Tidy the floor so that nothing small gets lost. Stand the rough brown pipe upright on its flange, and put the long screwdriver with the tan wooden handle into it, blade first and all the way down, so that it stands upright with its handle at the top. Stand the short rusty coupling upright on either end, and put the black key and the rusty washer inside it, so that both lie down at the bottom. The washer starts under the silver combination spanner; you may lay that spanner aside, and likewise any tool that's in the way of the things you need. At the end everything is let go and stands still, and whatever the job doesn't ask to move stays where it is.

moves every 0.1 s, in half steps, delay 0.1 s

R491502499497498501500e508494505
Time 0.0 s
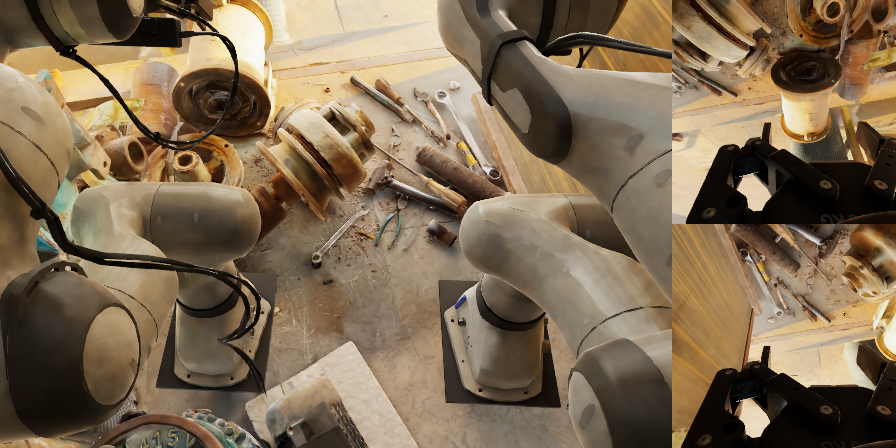C560 R558630411502588547400498509087e565586262 L432630423503588548400499509088e431586272

R472510496489490502500e532476520
R444520490477480507500e562454544
R426528486467472507500e587434572
R419534482459468505500e593426600
R419540474453468499500e582426621
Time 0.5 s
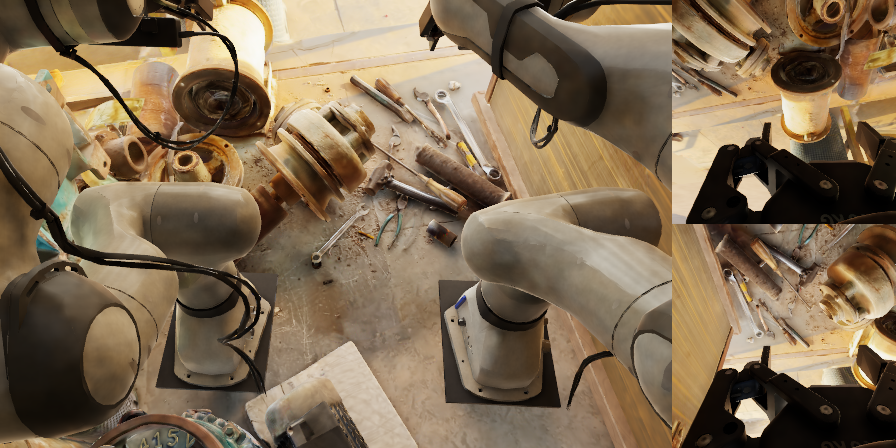C560 R546636408493595530400495493087e575577272 L432630423503588548400499509088e431586272

R423544472452468493500e563432635
R435544472456470486500e537442638
R448542474463474483500e516456627
R460536477469478482500e499470606
R472526484476484485500e489480583
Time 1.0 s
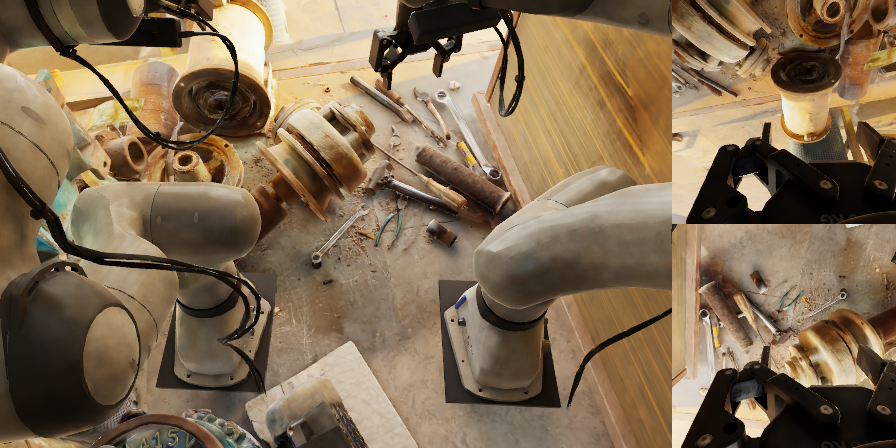C560 R528648400500600490405497468087e587563302 L432630423503588548400499509088e431586272

R485514493488492490500e489488550
R497504498496498495500e499498516
R504498498
hold
hold
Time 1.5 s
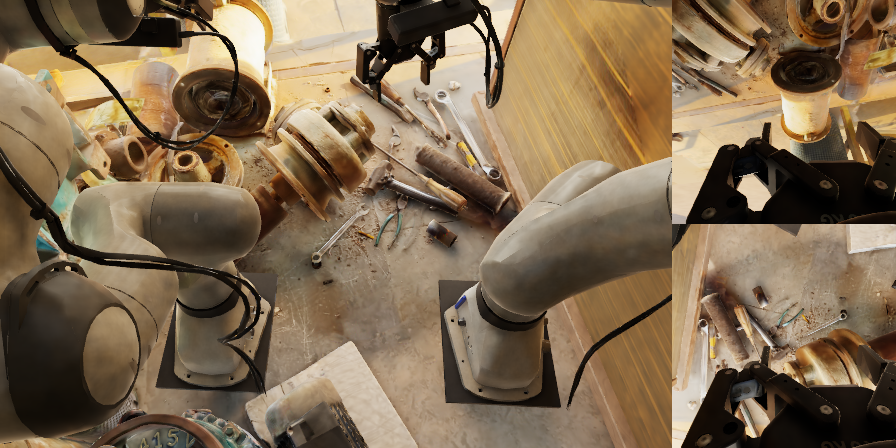C560 R525651399507598482407500463087e585560312 L432630423503588548400499509088e431586272

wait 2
R506528502495496497500
R512558508493490493500
R510558511493490493500
R511552519494492494484
R521546518494492494484
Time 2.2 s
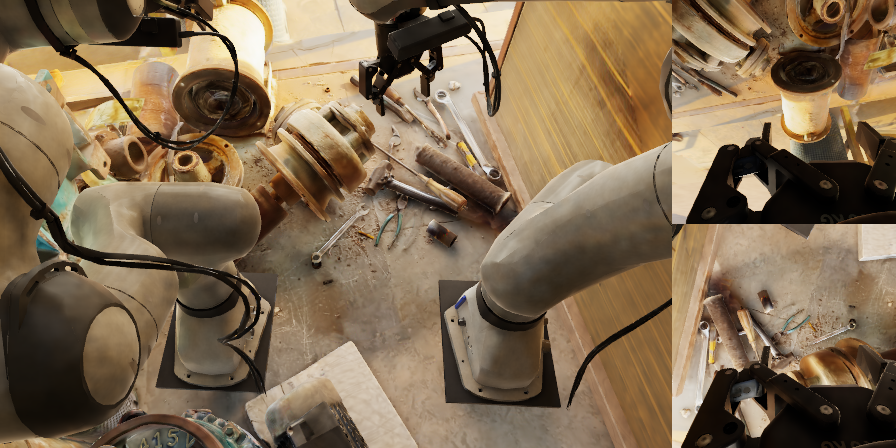C560 R527660400513597478409502458086e581559318 L432630423503588548400499509088e431586272

R533564523493492493486
R519550519494494494500
R520542520495496497500
R526544522493494496500
R537562528492492495500
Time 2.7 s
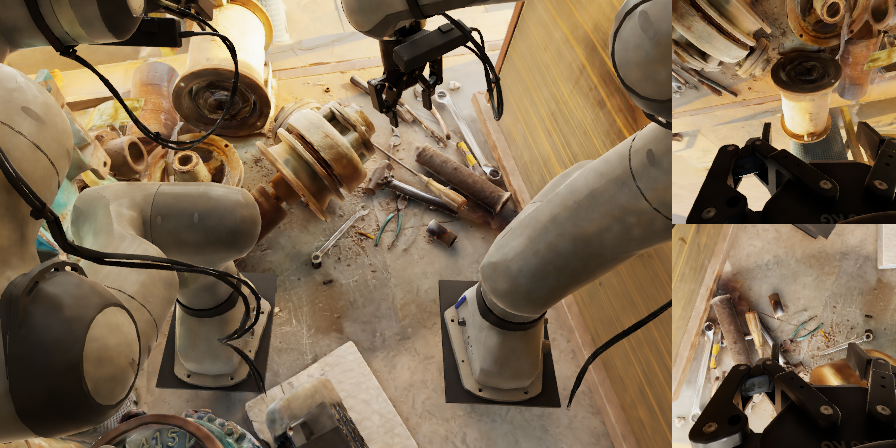C560 R534672404519595474412504452071e574558326 L432630423503588548400499509088e431586272

R522548521496494495500
R521538523498496496500
R531542522495494497500
R541562529492492495500
R525548523495494497500
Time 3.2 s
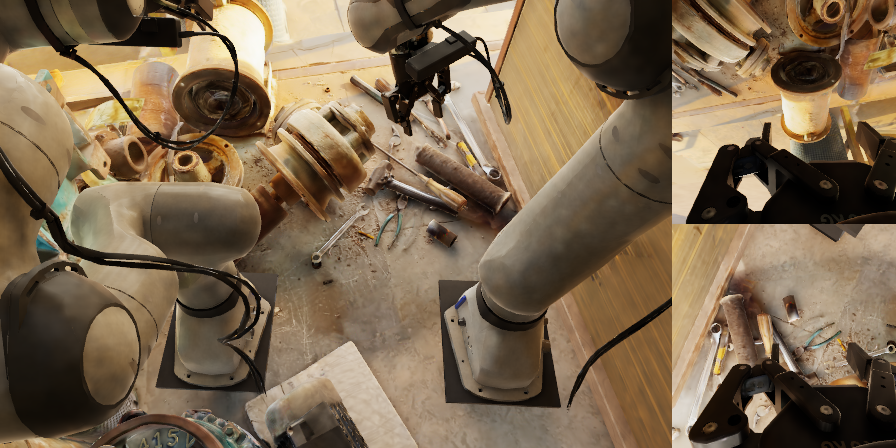C560 R542685409525592470415505447071e567559335 L432630423503588548400499509088e431586272

R522536521497496498500
R531540522494496498500
R544560528492494497500
R525548523495494497500
R520538520497494498500
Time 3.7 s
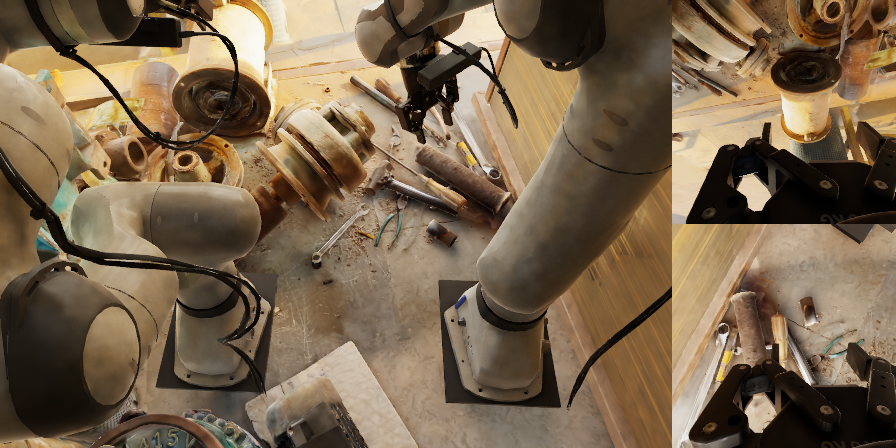C560 R550697415530589466418505443071e559563347 L432630423503588548400499509088e431586272

R529540521494494498500
R542562527492494497500
R528550523494496498500
R520540517494496501500
R528540520494494501500
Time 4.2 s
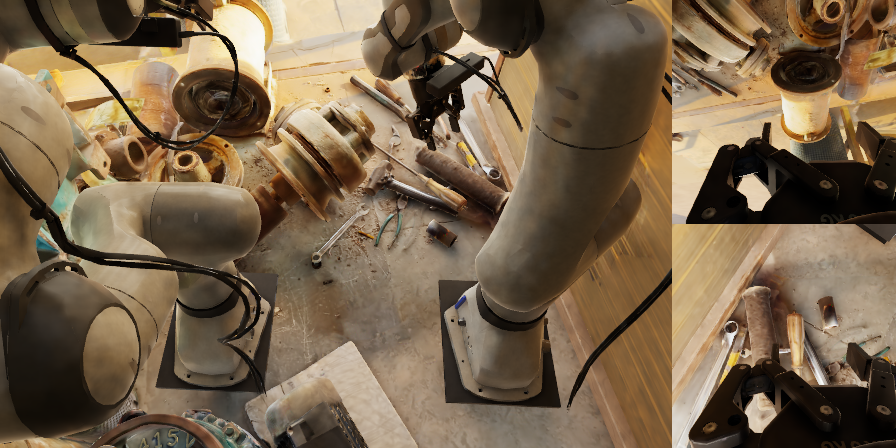C560 R557708420533587463421504439071e552568359 L432630423503588548400499509088e431586272

R541560524491494499500
R528550520494496498500
R520542517494496501500
R524544518493494503500
R539564520492492502500
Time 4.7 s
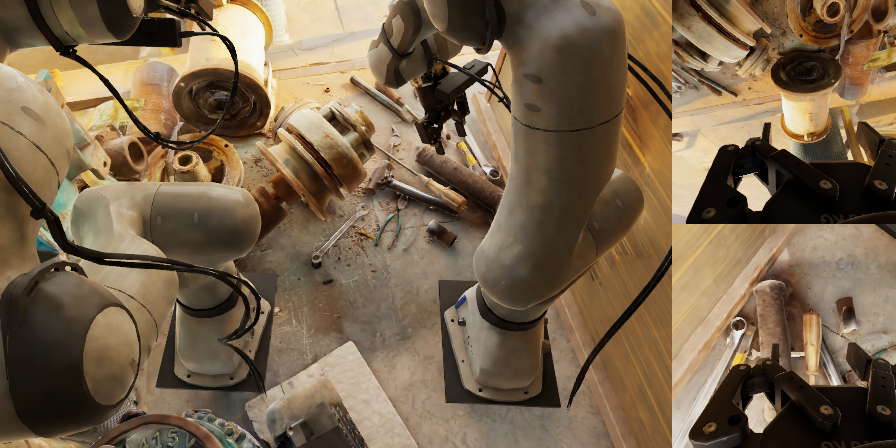C560 R565719424536584460425501434071e548575368 L432630423503588548400499509088e431586272

R525552516493494500500
R516546512493496500500
R519544512493494500500
R529558514492494502500
R523556512493494500500
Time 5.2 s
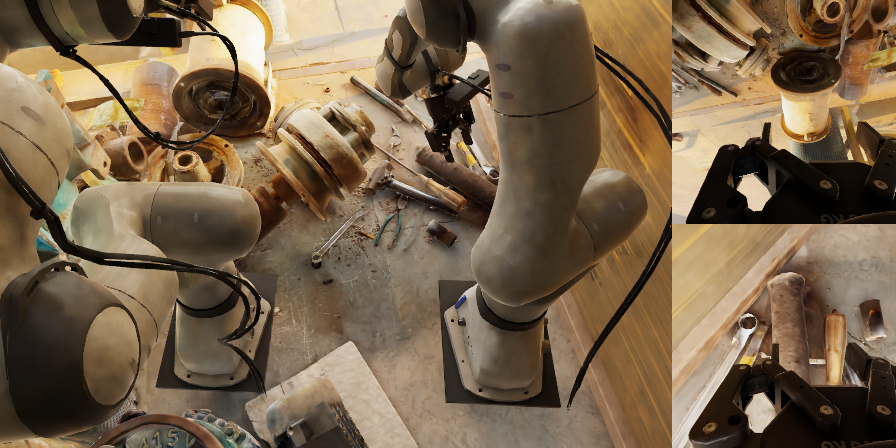C560 R573732428539581457429497430071e545585378 L432630423503588548400499509088e431586272

R507524507
R501518503497498501500
R504522498494498501500
R508530498494496501500
R506528502
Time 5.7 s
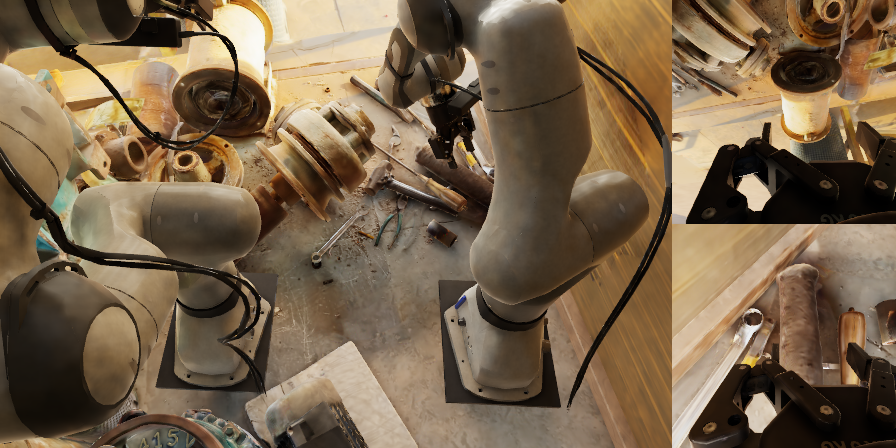C560 R575739429541579455431495428071e544592384 L432630423503588548400499509088e431586272

R502518501497498501500
R502516501
R504518500496498500500
R504520500
R501516498497498501500
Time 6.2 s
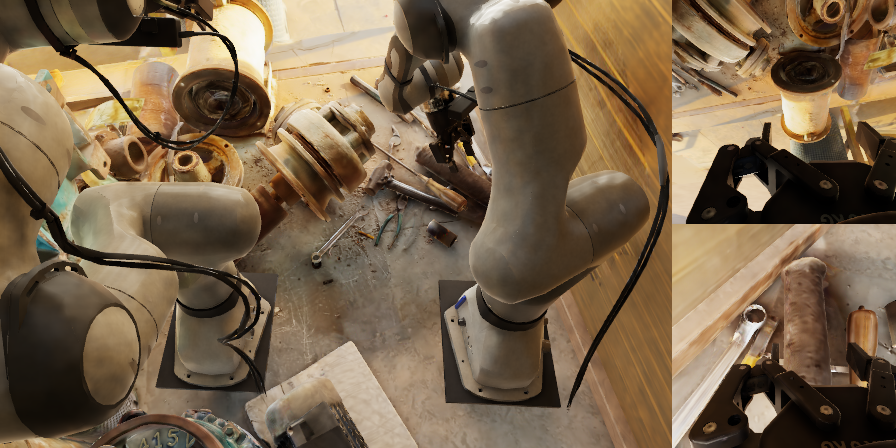C560 R577744429542578454432493427071e544596387 L432630423503588548400499509088e431586272

R500510500
R500506500
hold
hold
hold
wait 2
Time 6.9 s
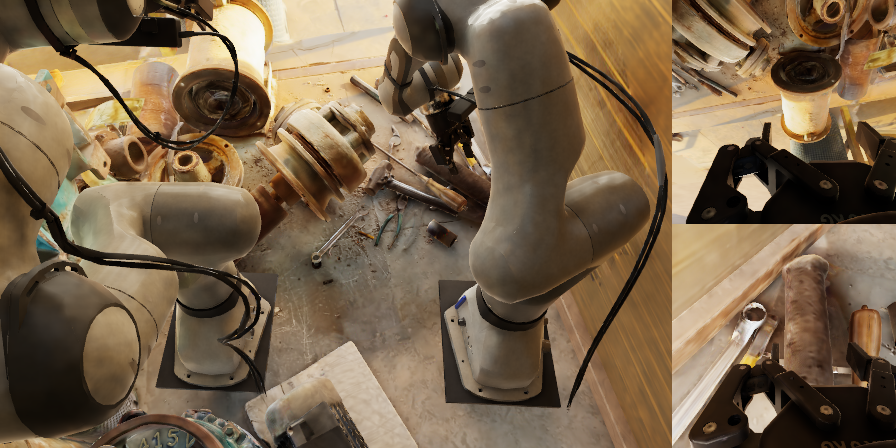C560 R577745429542578454433493426071e544597388 L432630423503588548400499509088e431586272

hold
hold
R502518497496502502500
R503538495492506505500
R503556492494506506500
R500558493497502505500
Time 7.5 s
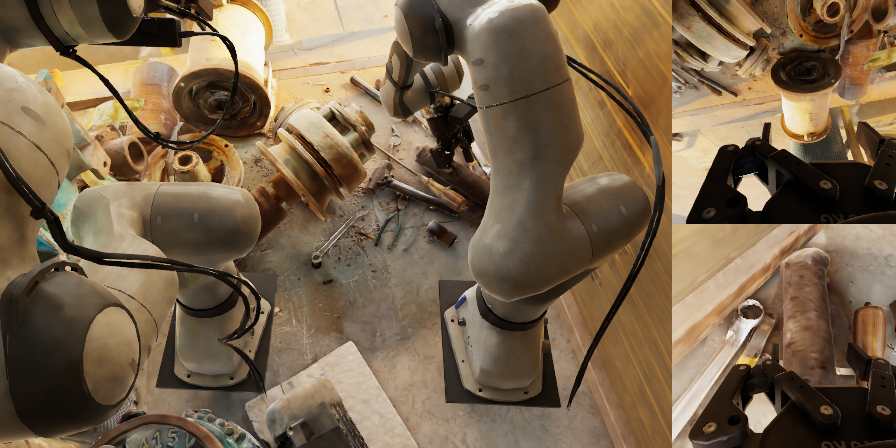C560 R577750428540577450432489428071e545601390 L432630423503588548400499509088e431586272

R495538492
R496524495
R499512502
R498510499
R498506499500502500460
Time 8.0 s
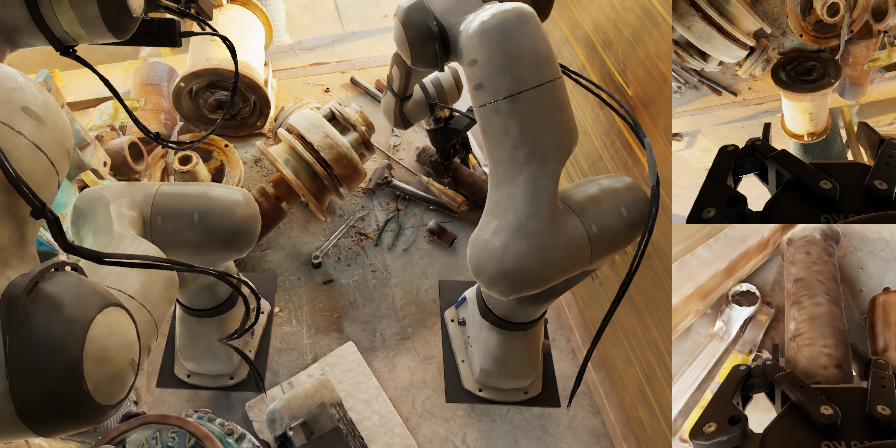C560 R577758427539577450432487428071e545607394 L432630423503588548400499509088e431586272

R498502499500502500460
R499500502500502500460
R499500497498500499460
R498500496498500499460
R498500496498500499460
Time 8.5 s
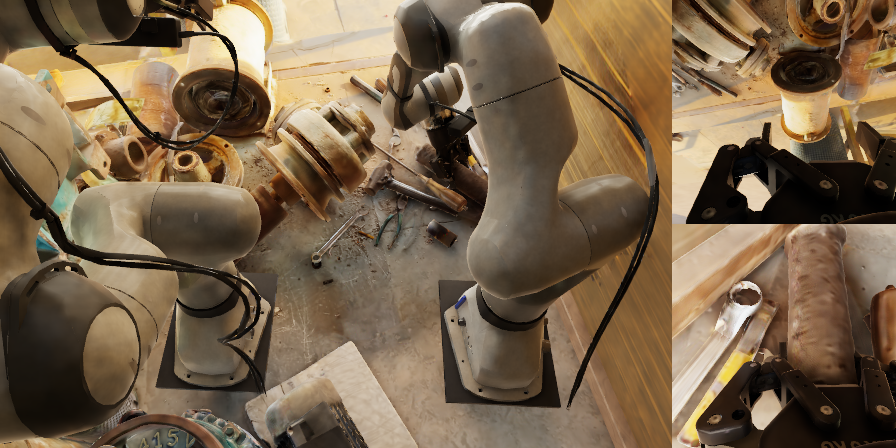C560 R577759427539577450432487428057e545608394 L432630423503588548400499509088e431586272

R496500495500502500460
R498500496
R494496491
R489492488500504500490
R488478485
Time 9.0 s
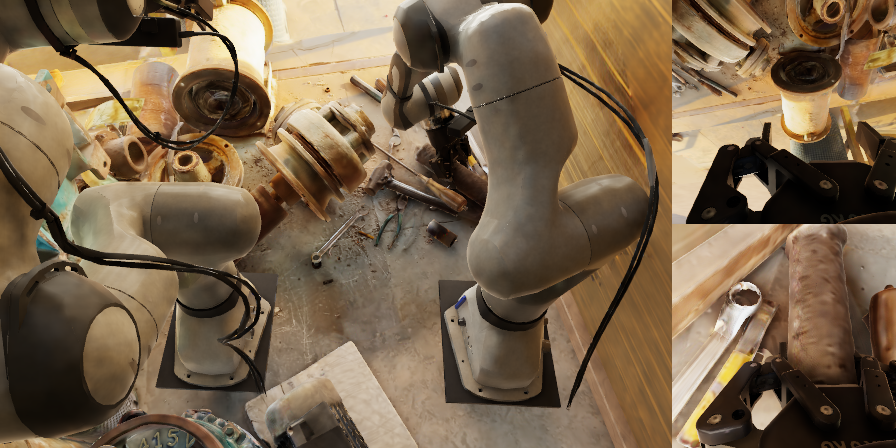C560 R577759427539577450431488429057e545607394 L432630423503588548400499509088e431586272

R489468488499504502460
R496450495500502500460
R503438502500500500460
R500500500500500500460
R500500500500500500460
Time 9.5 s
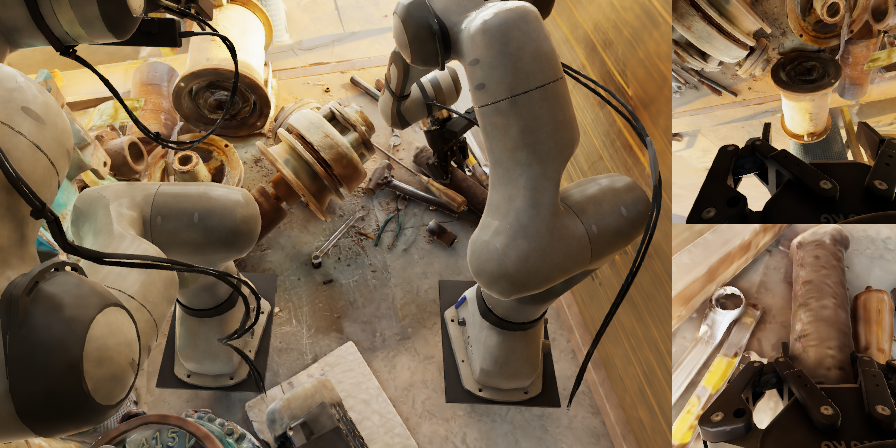C560 R574756424536578449429487431053e545605393 L432630423503588548400499509088e431586272

R503524502498500499460
R506504506
R505504508
R505504508
R506498509
R508492510
R510486511
R511482512503498499490
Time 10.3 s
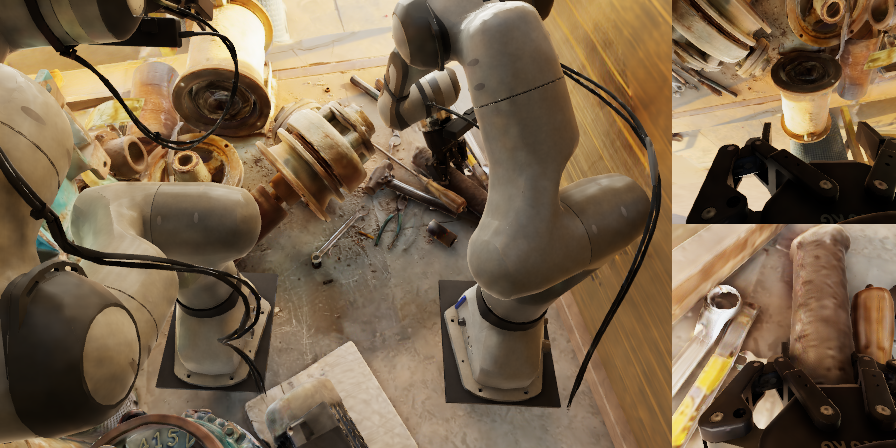C560 R574757424536577448429486431053e545605393 L432630423503588548400499509088e431586272

R511476512
R513470513
R513464513
R514460511
R513460509
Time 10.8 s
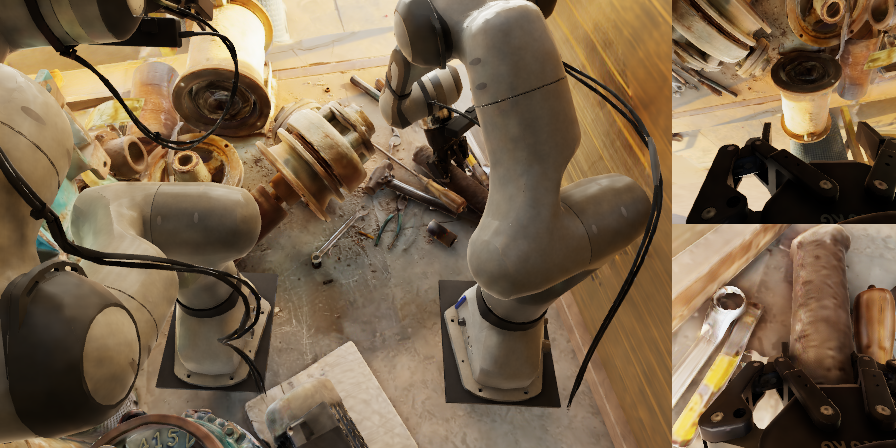C560 R574756425536578449429487431053e545604392 L432630423503588548400499509088e431586272

R513460509
R512468508
R511472505
R509476504
R508478505
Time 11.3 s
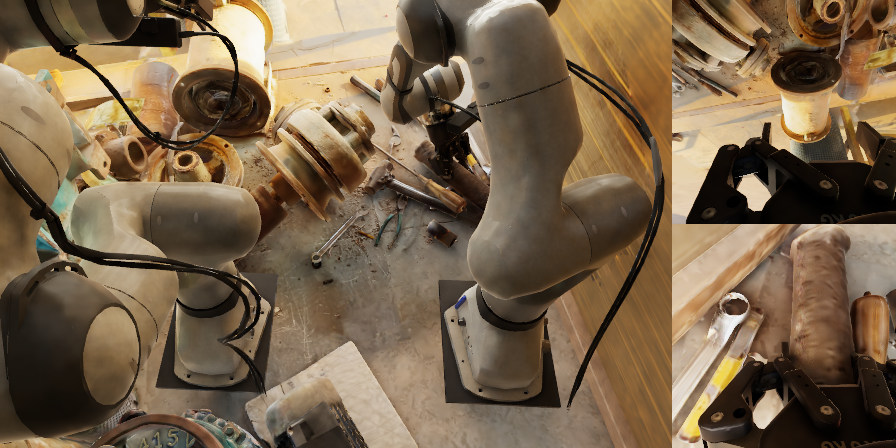C560 R575753425536578449429487431053e546602391 L432630423503588548400499509088e431586272

R509476508
R509476508
R509476508
R507482504
R503492499
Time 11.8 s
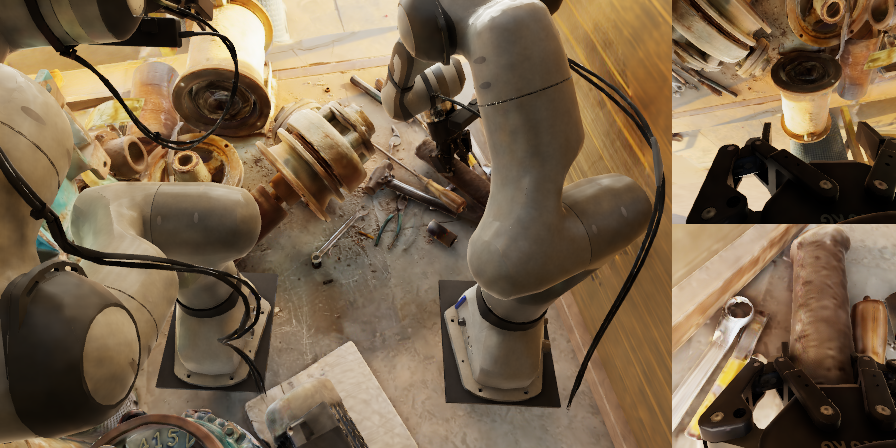C560 R576751426537578449429487430053e546601391 L432630423503588548400499509088e431586272

hold
hold
R502498504
hold
hold
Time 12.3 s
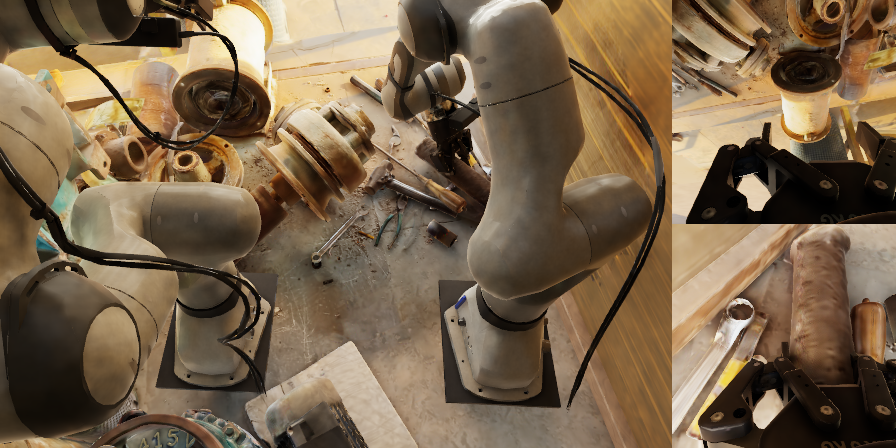C560 R576751426537578449430488430053e546601391 L432630423503588548400499509088e431586272

hold
hold
R497492498505502496490
R497484498509504494490
R497478501520508491490
R502478504528514490490
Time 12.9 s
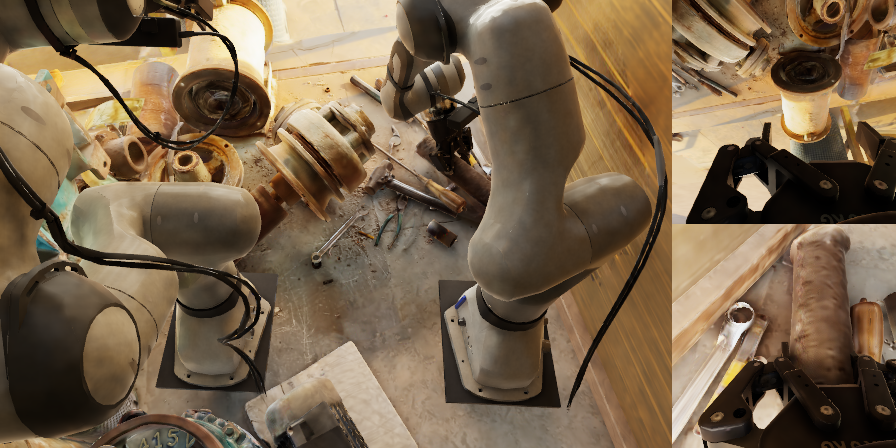C560 R576749426538579452427493432053e545598389 L432630423503588548400499509088e431586272

R506480509533516490490
R508480510533516490490
R507478519534516491490
R508476524534516491490
R508474524533516493490
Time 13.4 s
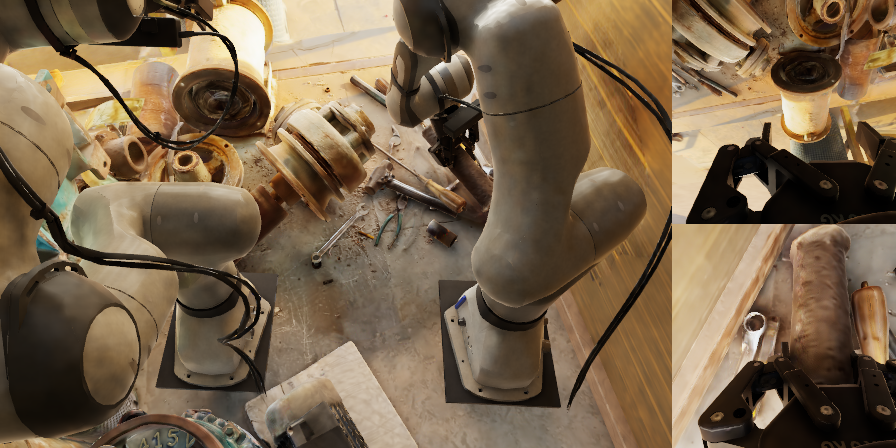C560 R577743429539587469418517445053e542589381 L432630423503588548400499509088e431586272

R509474527533516493490
R508474529535516494490
R508474529537516495490
R507474530537516495490
R507472530535518497490
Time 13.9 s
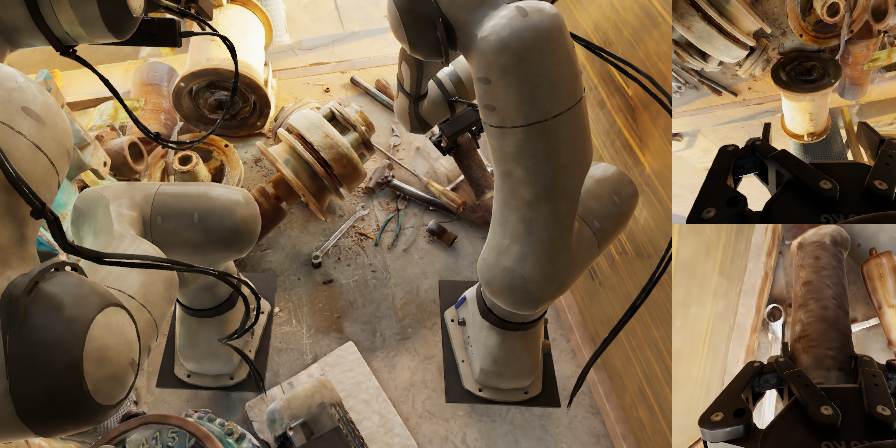C560 R578737435541591488412535467053e539584374 L432630423503588548400499509088e431586272

R506472532535518497490
R503472535537516498490
R501474532537516498490
R501474529537518498490
R501476532537516498490
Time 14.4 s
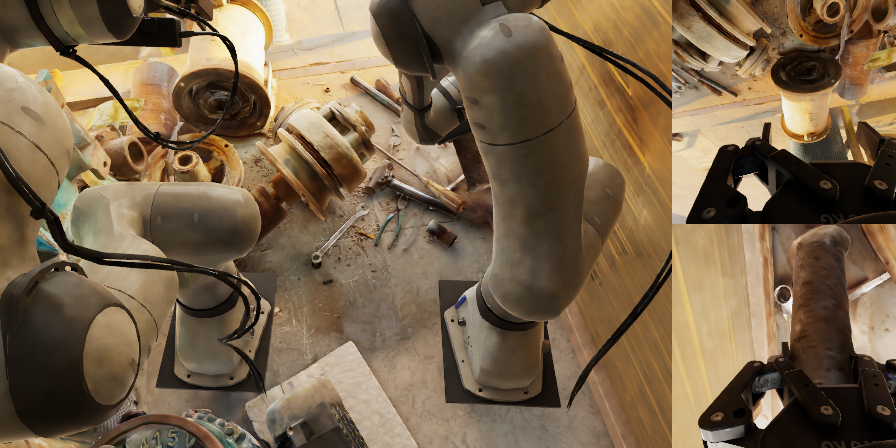C560 R578731440543590507410543495053e533582368 L432630423503588548400499509088e431586272

R500474533536516499490
R498476532538516500490
R498476529538516500490
R497478527539516501490
R497480527539516501490
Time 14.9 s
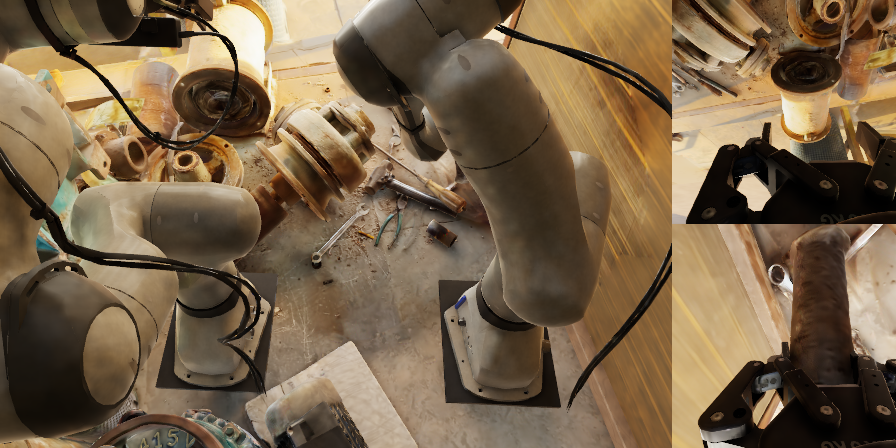C560 R577726444545586525411540523053e521587362 L432630423503588548400499509088e431586272

R497480527539514501490
R499480528540514500490
R497484524541512503490
R498486522541512503490
R500492519542512505490
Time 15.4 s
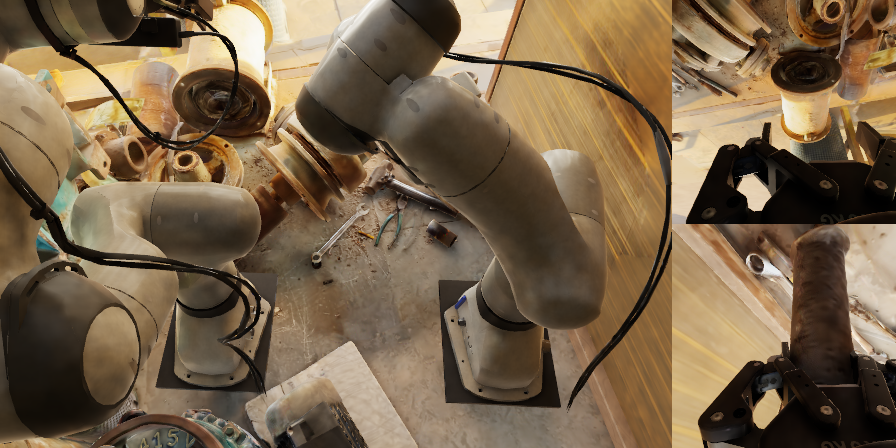C560 R575726446548577542416527547053e508598356 L432630423503588548400499509088e431586272

R503494518542512505490
R501494520539506506490
R504492519533504504490
R507486519521500501490
R508480517513498499490
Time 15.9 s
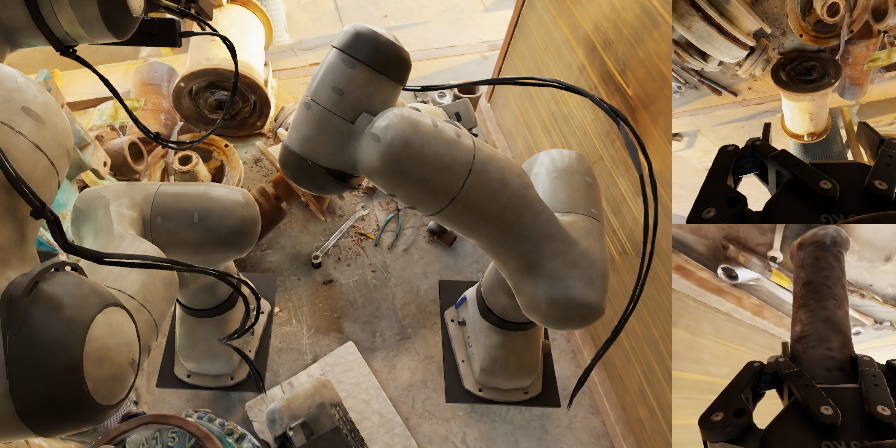C560 R574729447549568555421508561053e499612354 L432630423503588548400499509088e431586272

R505476518508496498490
R506476516508496498490
R507476514507496497490
R507476514508496498490
R507484512507498497490
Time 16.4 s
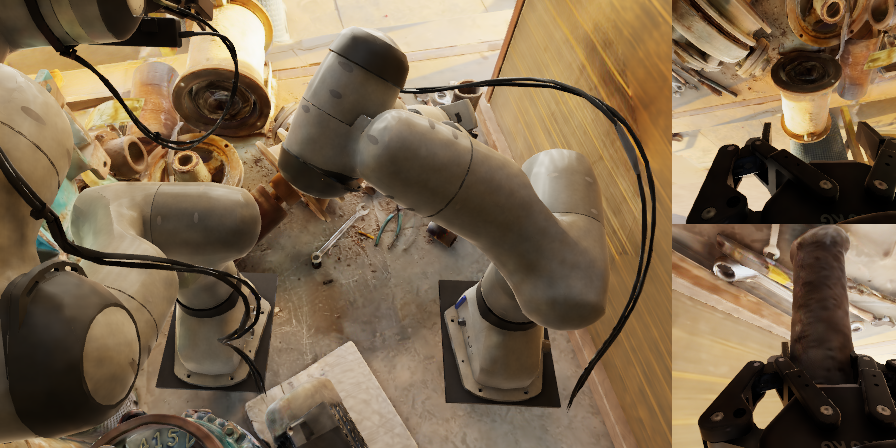C560 R574728448549567556421507561053e499613354 L432630423503588548400499509088e431586272

R502494504
hold
R499496502
R501496503
hold
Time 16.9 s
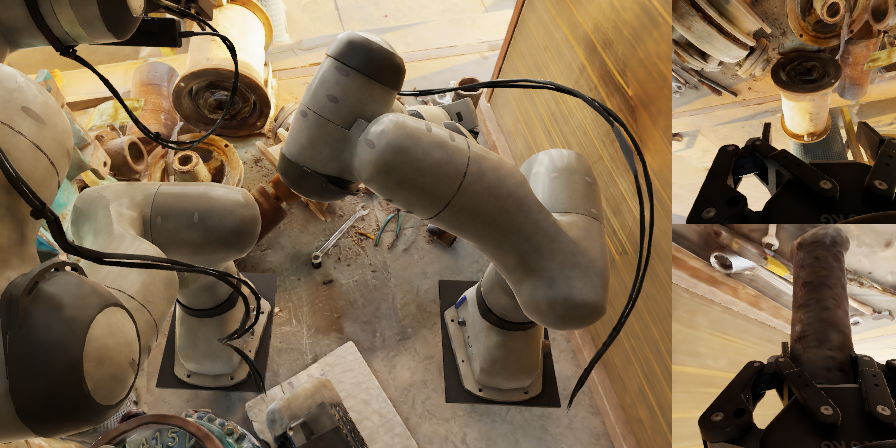C560 R575726449549565558420506560053e498614354 L432630423503588548400499509088e431586272

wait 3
R500508500
R500514500
R500518500
R501518503
R501512503
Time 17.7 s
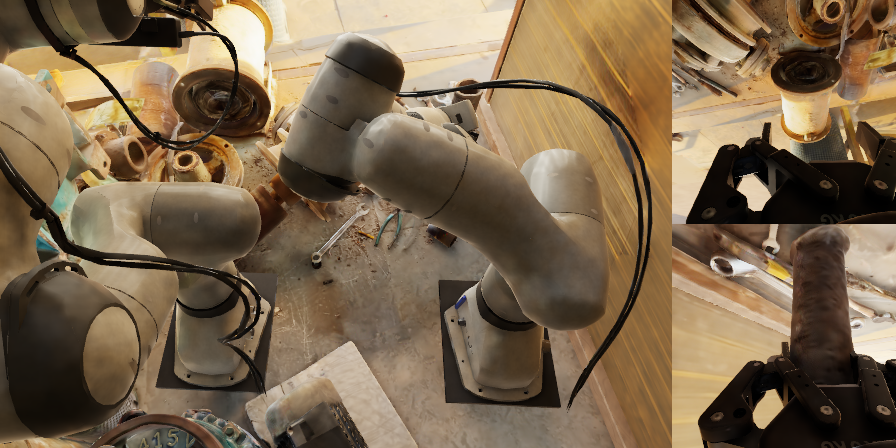C560 R575728449549565558421507560053e498616354 L432630423503588548400499509088e431586272

R500512500
R500512500
R500510500500500500514
R501504503500500500509
R501500503502500501509
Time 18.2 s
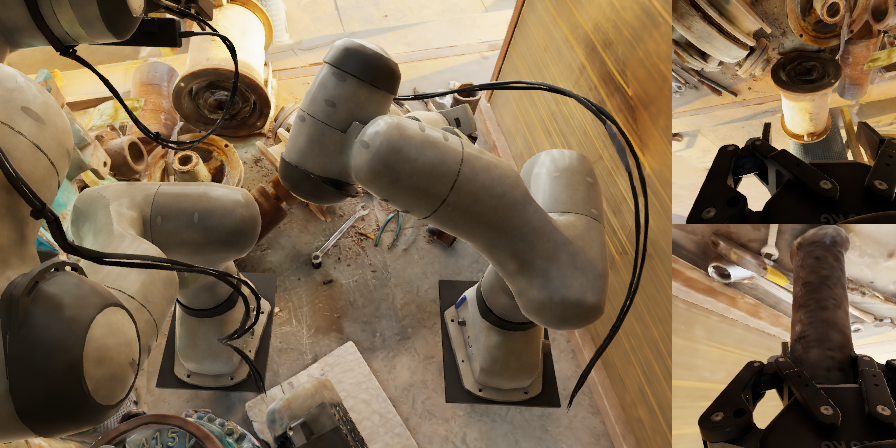C560 R575730449549565558420506560055e497618355 L432630423503588548400499509088e431586272

R498510496
R494528484
R496526488
R499516494
R498510499
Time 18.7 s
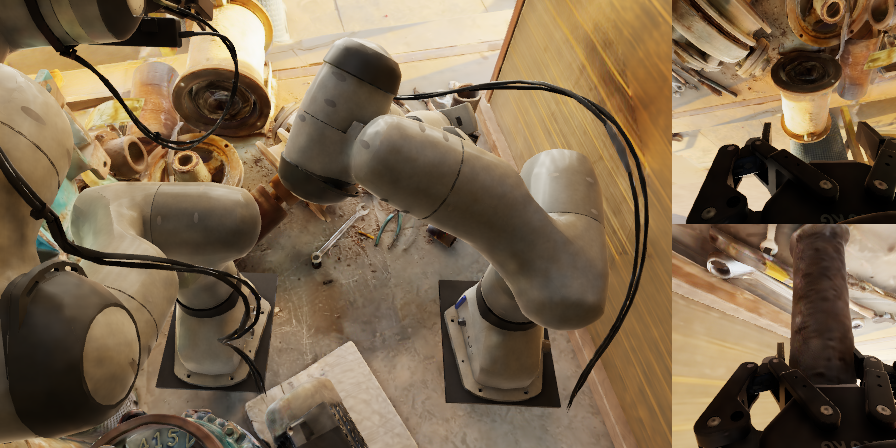C560 R575730449549564559420506560061e497618355 L432630423503588548400499509088e431586272

R499506497
R499504497
hold
R500500500500500500510
R500500500500500500510
